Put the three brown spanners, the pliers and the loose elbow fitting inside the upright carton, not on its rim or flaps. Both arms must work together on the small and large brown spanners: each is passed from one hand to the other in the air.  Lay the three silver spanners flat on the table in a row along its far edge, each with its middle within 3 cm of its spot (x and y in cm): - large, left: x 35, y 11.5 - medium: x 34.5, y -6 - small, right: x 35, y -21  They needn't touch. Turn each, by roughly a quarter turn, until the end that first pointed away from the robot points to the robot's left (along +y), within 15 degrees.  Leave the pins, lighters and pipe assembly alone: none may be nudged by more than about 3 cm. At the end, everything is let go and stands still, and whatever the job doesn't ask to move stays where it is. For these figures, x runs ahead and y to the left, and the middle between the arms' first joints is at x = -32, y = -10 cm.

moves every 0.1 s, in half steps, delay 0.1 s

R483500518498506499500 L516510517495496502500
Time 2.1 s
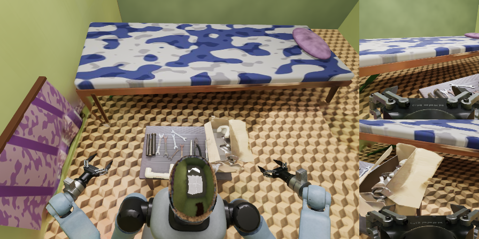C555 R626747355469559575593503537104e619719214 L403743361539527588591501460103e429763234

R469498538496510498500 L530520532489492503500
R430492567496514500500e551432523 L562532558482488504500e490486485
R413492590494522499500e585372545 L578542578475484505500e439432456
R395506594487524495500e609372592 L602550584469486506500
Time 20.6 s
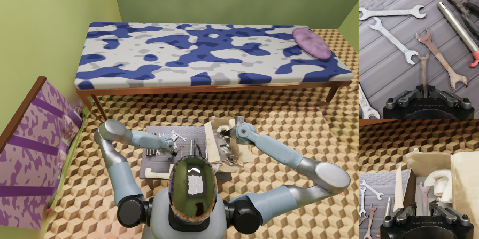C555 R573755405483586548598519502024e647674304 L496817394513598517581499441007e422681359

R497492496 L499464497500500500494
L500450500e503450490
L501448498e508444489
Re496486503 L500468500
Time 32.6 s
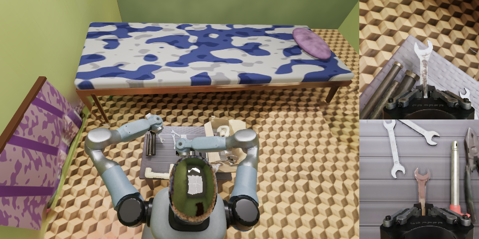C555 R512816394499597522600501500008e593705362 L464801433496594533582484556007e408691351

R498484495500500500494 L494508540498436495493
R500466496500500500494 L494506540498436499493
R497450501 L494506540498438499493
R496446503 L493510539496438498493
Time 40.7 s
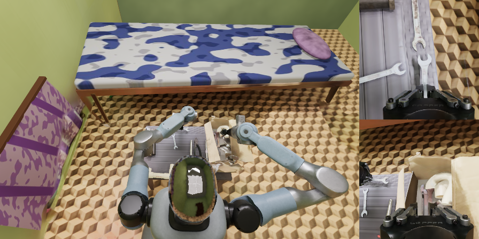C555 R574753406482585549598518504021e649682303 L503811447483596524509478597007e458723364

L497528501e510528490
L504512497
L502504501
L500498504
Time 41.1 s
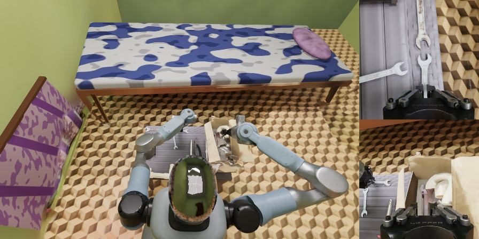C555 R574753406482585549598518504021e649682303 L503816447483596523508478597007e459727363

L500498504
L501498503
L501498503
L500498504
L500500504
hold
L501498503
L501498503
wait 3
R475502496500498500500 L501500503502500501517
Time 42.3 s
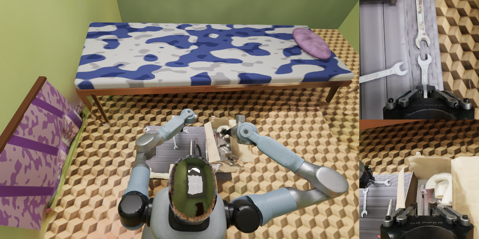C555 R574753406482585549598518504021e649682303 L503816447483596523508478597007e459727363

R453502491499496502500 L501500503502500501517
R416504480499494502500 L506476494500500500514
R391504478499492502500 L511454488
R370510471498490499500 L477428479502518501538
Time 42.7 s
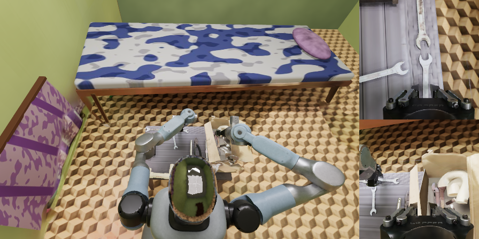C555 R561753404480585549598520506021e645679311 L503814446482596523508478597022e456726363

R373514475497492496500 L440420468503534504537
R400548487497500476527 L399430464504548509527
R432578504501510455527 L395444460504558509509
R469604515500514450519 L389452454502558508500e344444448
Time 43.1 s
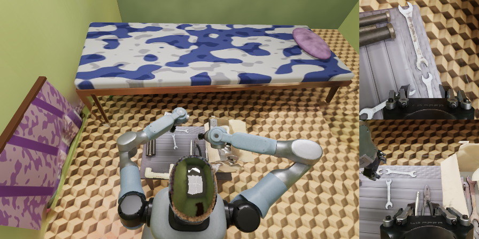C555 R539760401489587548599509507036e629672334 L489800441486595529533477591058e433719360

R498614524497516451505 L383452456502558508500e353432435
R517624536487512470500 L384448458502558508500
R511628540478504490500 L383452456502558508500
R519622540473500513500 L388454458502554508500
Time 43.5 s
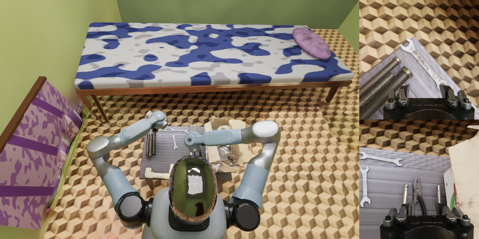C555 R536783405515589542598483501047e604676356 L464790433494594535569479569059e404709346

R512616533468494530500e555588486 L392456460502550508500
R522582530475496525500e553576481 L422466472502538505500e439460427
R516556522483500516500 L445478480501524503500e464468449
R502522513494500508500 L478490490501512503500
